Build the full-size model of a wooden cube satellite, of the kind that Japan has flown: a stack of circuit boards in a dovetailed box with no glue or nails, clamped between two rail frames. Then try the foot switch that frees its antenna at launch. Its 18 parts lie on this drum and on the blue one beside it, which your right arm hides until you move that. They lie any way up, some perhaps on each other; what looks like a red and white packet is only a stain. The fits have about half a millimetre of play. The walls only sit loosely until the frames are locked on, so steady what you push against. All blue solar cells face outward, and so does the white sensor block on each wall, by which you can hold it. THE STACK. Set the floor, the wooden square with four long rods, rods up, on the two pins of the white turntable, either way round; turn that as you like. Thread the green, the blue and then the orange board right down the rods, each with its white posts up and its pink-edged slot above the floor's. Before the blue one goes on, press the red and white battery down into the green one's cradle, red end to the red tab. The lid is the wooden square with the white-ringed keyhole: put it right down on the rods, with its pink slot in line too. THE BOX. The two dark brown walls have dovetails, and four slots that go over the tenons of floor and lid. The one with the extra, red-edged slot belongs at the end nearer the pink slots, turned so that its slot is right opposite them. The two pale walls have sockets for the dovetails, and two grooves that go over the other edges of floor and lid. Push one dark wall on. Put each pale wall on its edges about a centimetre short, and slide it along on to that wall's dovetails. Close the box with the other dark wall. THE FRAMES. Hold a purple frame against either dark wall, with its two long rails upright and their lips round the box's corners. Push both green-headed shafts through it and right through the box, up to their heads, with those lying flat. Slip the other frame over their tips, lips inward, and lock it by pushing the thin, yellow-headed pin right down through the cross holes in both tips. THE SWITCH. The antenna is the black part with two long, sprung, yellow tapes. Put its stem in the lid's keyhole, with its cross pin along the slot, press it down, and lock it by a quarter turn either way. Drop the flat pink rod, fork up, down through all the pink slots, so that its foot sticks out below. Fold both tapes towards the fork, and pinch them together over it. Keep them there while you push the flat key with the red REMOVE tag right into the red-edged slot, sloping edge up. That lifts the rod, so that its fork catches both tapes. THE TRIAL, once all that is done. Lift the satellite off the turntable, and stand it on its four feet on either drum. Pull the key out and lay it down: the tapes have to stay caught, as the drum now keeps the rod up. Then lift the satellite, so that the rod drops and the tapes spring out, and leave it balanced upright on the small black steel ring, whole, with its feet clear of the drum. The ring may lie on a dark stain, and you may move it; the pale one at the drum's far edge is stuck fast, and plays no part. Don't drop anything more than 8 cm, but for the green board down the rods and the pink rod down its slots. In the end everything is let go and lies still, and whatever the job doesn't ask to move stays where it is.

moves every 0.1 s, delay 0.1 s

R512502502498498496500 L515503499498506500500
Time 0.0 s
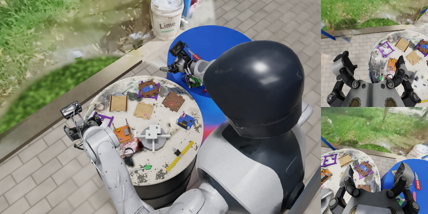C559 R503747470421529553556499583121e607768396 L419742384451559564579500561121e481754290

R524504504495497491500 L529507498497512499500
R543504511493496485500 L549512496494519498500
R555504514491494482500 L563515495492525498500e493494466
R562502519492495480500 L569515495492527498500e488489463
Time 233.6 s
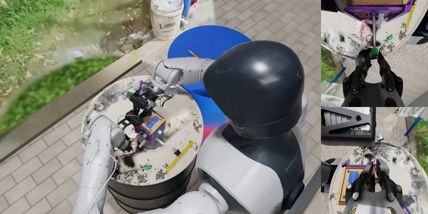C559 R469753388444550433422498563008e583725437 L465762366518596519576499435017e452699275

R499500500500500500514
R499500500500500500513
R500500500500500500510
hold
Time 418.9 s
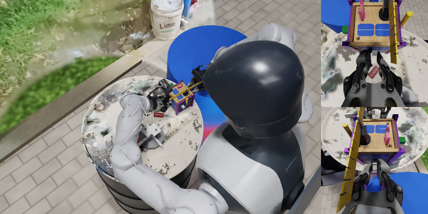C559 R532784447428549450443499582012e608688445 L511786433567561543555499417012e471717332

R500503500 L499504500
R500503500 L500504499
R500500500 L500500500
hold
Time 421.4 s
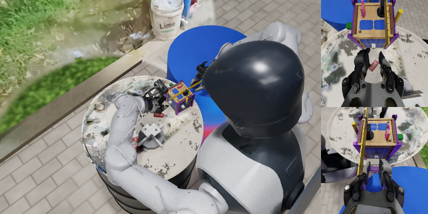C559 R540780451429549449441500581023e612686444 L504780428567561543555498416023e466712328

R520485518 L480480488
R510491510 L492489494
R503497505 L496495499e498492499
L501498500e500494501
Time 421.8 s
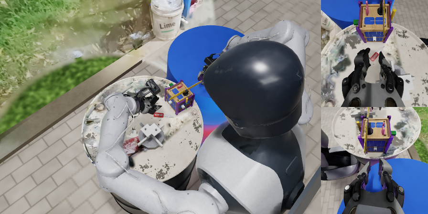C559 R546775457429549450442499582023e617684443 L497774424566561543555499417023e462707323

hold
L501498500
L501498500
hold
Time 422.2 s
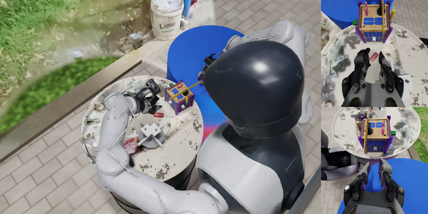C559 R546775457429549450442499582023e617684443 L498774424567561543555499416023e462706323

hold
hold
hold
hold
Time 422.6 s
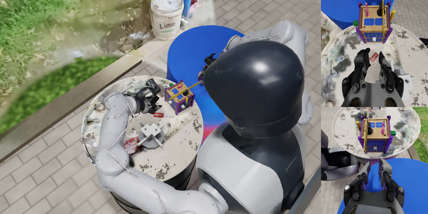C559 R546775457428549450443499582023e617684443 L497774424567561543555499417023e462706323

hold
hold
hold
hold
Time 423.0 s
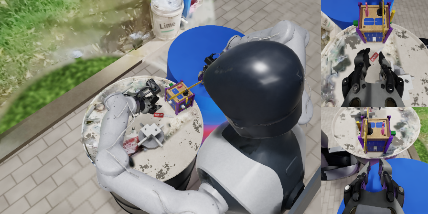C559 R546775457428549450443499582023e617684443 L497774424567561543555499417023e462706323

hold
hold
hold
hold
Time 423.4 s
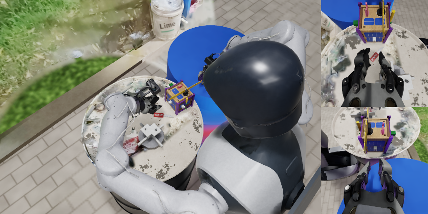C559 R546775457428549450443499582023e617684443 L497774424567561543555499417023e462706323

done
